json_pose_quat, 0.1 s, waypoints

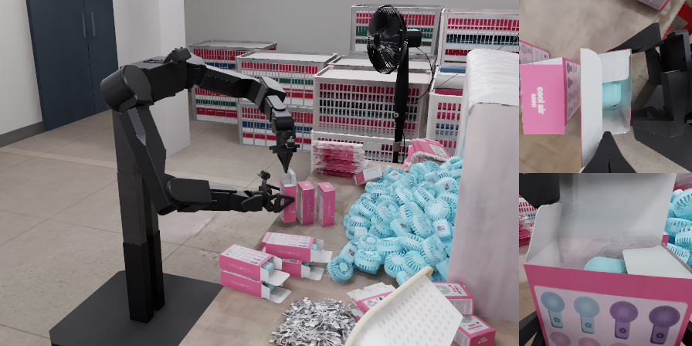R 453 90 110, 75 66 -2, 66 -75 -1, 78. L 438 122 196, 17 -29 -94, -85 -52 1, 0. Camera 978 -1671 866, -32 88 -34, 94 34 0
{"right": {"position": [0.453, 0.090, 0.110], "rotation": [0.248, -0.668, -0.249, -0.656], "gripper": 0.078}, "left": {"position": [0.438, 0.122, 0.196], "rotation": [0.086, 0.859, -0.482, 0.148], "gripper": 0.000}}

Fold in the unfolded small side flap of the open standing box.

{"right": {"position": [0.454, 0.089, 0.111], "rotation": [0.247, -0.667, -0.248, -0.658], "gripper": 0.076}, "left": {"position": [0.441, 0.116, 0.166]}}
